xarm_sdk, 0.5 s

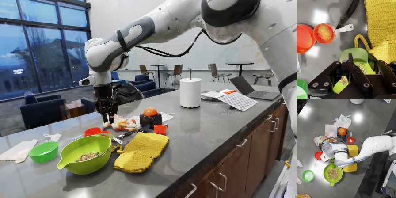R 648 207 150, -5 -1 -100, -96 -26 5, 39. Camera 27 482 412, 74 -62 -26, -65 -75 -7
arm.set_servo_cartesian([647.7, 207.3, 149.7, 176.9, 0.1, -74.8])
arm.set_gripper_position(371)

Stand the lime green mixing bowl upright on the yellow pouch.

arm.set_servo_cartesian([695.7, 326.5, 129.9, 175.0, 0.0, -86.9])
arm.set_gripper_position(367)
